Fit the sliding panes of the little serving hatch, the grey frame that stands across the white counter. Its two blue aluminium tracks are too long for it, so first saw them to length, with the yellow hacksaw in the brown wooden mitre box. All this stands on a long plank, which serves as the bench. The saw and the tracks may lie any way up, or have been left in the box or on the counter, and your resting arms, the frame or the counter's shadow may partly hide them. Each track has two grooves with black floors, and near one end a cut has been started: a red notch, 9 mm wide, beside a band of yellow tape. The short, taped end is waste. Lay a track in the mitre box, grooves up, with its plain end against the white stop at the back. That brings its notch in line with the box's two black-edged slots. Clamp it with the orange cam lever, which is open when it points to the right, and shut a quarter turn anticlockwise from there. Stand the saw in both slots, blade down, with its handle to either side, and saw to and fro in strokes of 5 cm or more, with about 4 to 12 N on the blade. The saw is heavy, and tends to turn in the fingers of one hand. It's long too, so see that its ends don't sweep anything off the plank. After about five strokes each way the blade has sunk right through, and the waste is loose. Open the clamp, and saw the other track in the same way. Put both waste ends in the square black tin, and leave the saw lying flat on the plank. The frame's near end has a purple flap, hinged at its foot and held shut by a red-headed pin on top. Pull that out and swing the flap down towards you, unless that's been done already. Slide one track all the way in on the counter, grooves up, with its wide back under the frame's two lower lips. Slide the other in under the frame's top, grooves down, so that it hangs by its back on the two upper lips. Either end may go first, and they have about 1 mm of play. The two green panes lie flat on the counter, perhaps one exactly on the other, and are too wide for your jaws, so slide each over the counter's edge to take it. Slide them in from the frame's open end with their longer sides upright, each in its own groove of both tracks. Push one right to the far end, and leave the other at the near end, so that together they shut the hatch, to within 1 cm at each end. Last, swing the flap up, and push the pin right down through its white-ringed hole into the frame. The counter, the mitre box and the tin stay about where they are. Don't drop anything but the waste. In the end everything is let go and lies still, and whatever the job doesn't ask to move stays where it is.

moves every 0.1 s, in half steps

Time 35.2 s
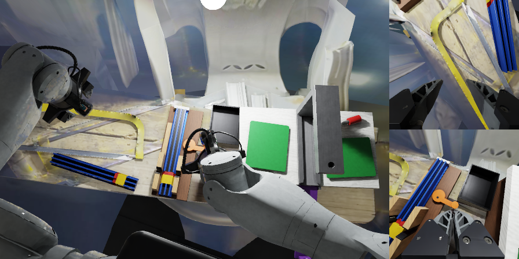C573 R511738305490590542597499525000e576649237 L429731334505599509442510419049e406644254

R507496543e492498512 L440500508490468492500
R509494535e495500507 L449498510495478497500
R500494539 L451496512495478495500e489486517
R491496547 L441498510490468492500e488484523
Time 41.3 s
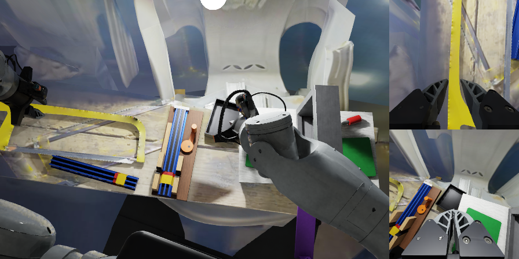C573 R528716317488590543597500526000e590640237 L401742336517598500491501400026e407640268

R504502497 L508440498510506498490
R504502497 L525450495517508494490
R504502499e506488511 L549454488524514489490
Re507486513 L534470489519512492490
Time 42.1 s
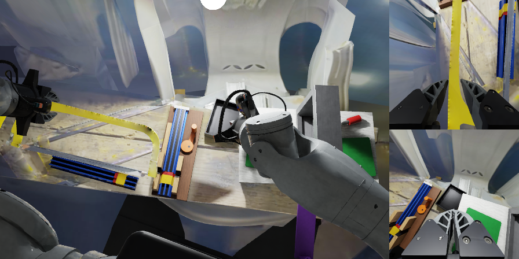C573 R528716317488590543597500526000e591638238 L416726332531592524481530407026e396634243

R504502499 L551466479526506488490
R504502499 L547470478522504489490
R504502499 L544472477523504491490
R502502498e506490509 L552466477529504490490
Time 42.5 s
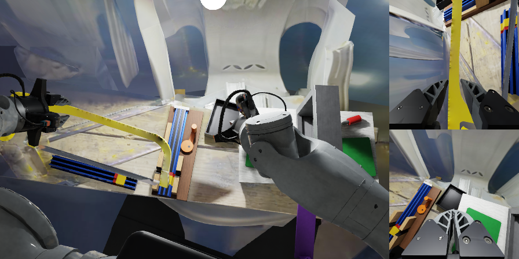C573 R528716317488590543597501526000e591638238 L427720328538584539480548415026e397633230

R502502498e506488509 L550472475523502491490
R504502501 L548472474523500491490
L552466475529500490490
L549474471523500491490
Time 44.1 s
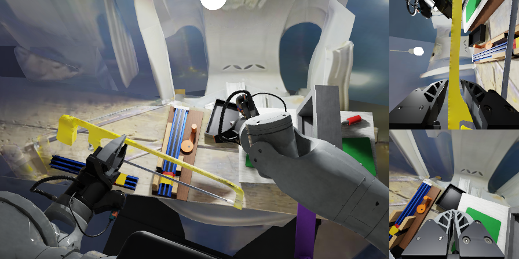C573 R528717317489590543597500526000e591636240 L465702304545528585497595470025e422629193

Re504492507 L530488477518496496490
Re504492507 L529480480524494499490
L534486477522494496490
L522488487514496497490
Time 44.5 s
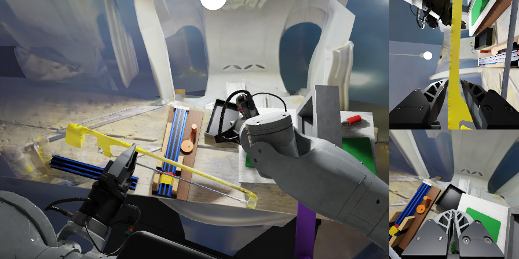C573 R528717317489590543597500526000e592636240 L471700300542516589499599483025e427630191

L514490491512498500490
L514486491514496499490
L516488490512496500490
L515488493510498500490
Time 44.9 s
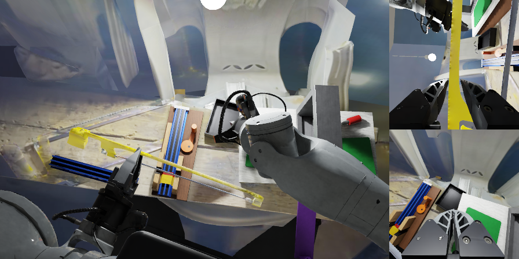C573 R528717317489590543597500526000e592636240 L473698297540509591499600491025e430631190

L509490496510498500490
L509490496510498498490
L511490496510498498490
L511490496510498500490
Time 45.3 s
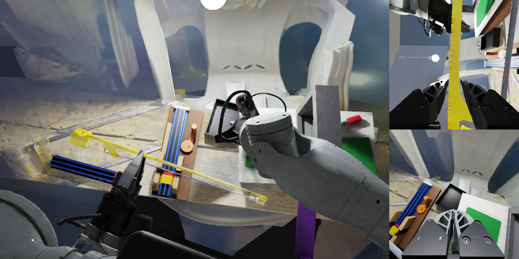C573 R528717317489590543597500526000e592636240 L475697296539503592499600497025e431633190

L507492496506498501490
L504492499
L502492502
L502492502
L502492502
L502492502
L500494502
L500494502
L500494502
L500494502
L500494502
L500494502
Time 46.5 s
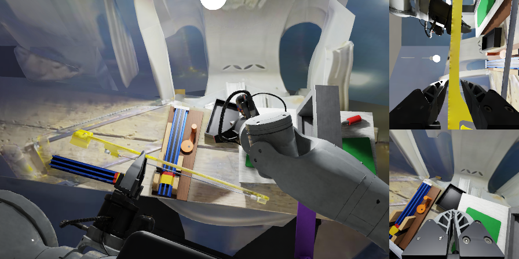C573 R528717317489590543597500526000e592636240 L476697296538502592499600498025e432633190

L500494502
hold
hold
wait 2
L498508500500498498490
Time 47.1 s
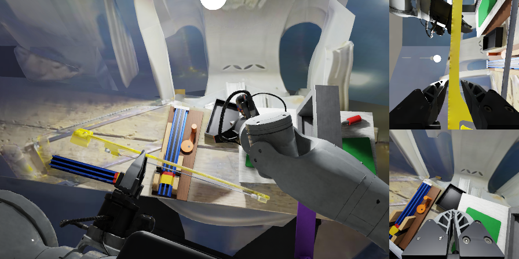C573 R528717317489590543597500526000e592636240 L476696296538501592499600499025e433633190

L496516501498494498490
L496522501498492498490
L496522501498490498490
L496522501498492498490
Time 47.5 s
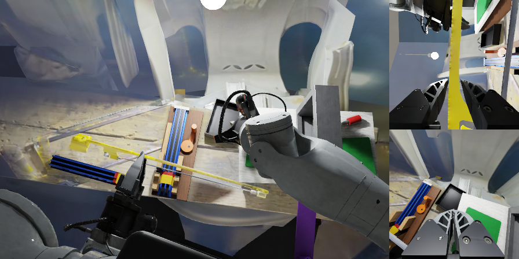C573 R528717317489590543597500526000e592636240 L475700296533502594500600498025e436635191

L498520500497492496490
L500512500498494498490
L502512500
L502514500
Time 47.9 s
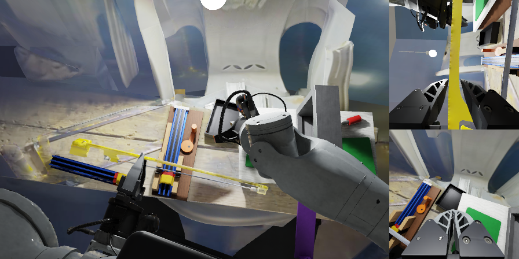C573 R528717317489590543597500526000e592636240 L474703296530503595501600496025e438636191

L502514502
L500514502
L500514500
L500514500
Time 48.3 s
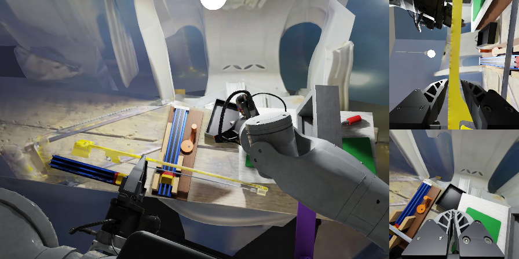C573 R528717317489590543597500526000e592636240 L475706296530503595501600496025e438638193

L500508502
L498504502
hold
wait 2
L500508500
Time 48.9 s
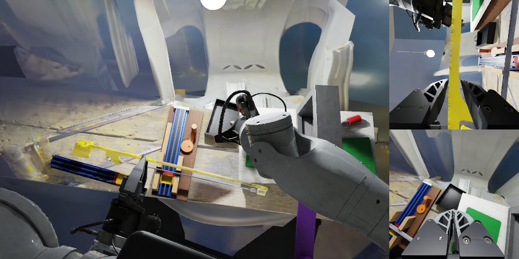C573 R528717317489590543597500526000e592636240 L475706296530503595501600496025e439639193

L500516498
L529514492
L559508488
L551504490
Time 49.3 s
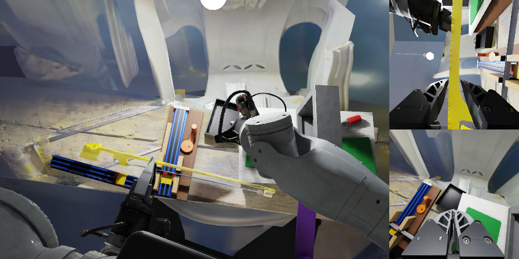C573 R528717317489590543597500526000e592636240 L481708295529503596501600497025e442640194

L549504488
L558506484
L550506486
L494506499
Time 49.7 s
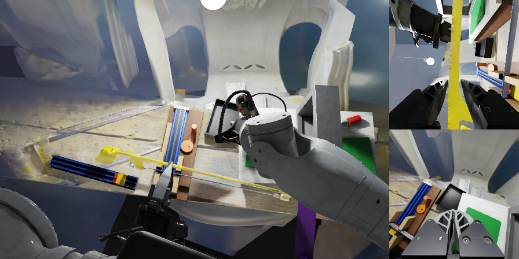C573 R528717317489590543597500526000e592636240 L489708293530502595502600497025e445641194

L445506511
L422506516
L421506514
L484506499
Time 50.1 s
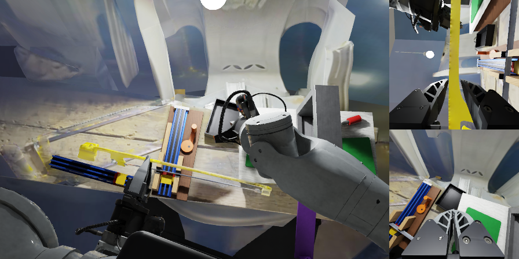C573 R528717317489590543597500526000e592636240 L476708296530502595501600497025e440640195

L542506487e508502498
L546506486e508502498
L554506485
L564508483
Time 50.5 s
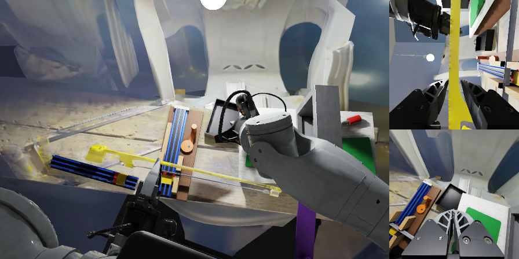C573 R528717317489590543597500526000e592636240 L484708294529502596500600498025e441641195

L552508485
L491508498
L444508507
L423510514
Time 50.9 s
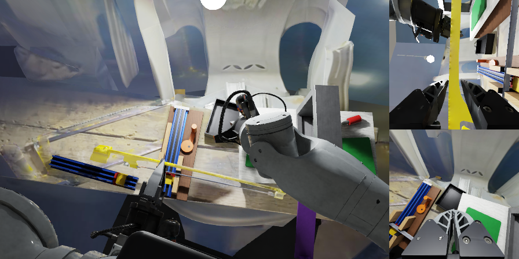C573 R528717317489590543597500526000e592636240 L483708295530502595502600498025e441641195

L421510514
L482510500
L540508488
L546508486
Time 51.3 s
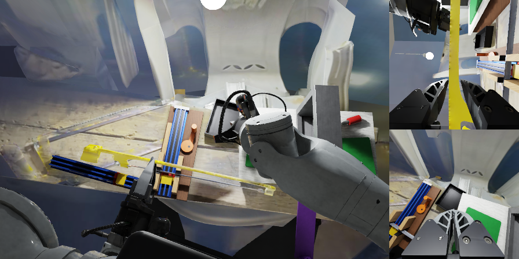C573 R528717317489590543597500526000e592636240 L480709295529502596501600497025e440641195

L550506486e510502500
L560506484e516504501
L550506486
L493508497
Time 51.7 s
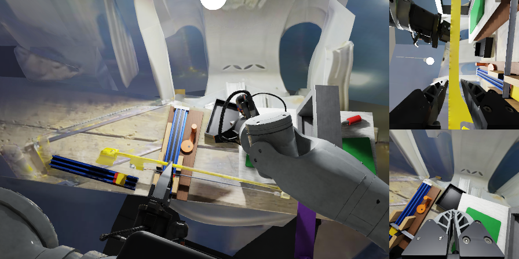C573 R528717317489590543597500526000e592636240 L488709293530502595502600498025e442642196

L445508509
L423508514
L421508514
L484508499
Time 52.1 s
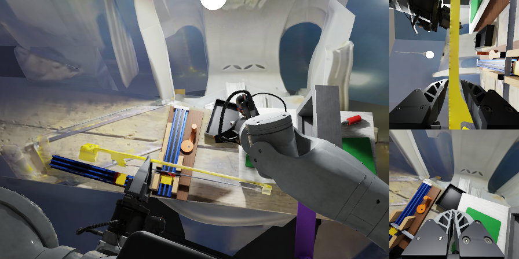C573 R528717317489590543597500526000e592636240 L476709296530502595501600498025e437641196

L542508487
L548508486
L550508486
L560506484
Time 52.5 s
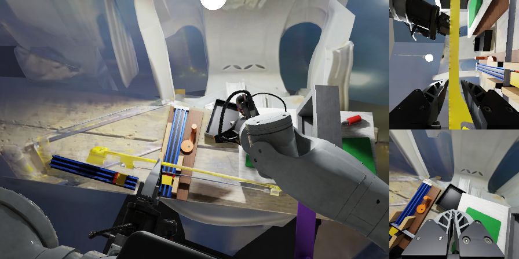C573 R528717317489590543597500526000e592636240 L484710294529502596500600498025e440642196

L550506486
L491506498
L445508509
L423508514e450492506
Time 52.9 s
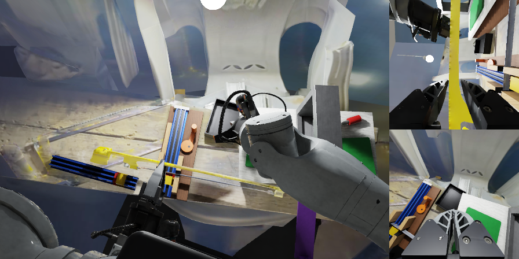C573 R528717317489590543597500526000e592636240 L482710295530502595502600497025e440642196

L423508514e450492506
L485506499
L544506487
L546506486
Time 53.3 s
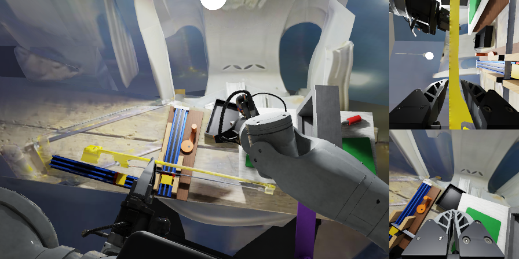C573 R528717317489590543597500526000e592636240 L480710295529502596501600498025e438642197

L550508486
L560510484
L552510485
L501512494494502499490
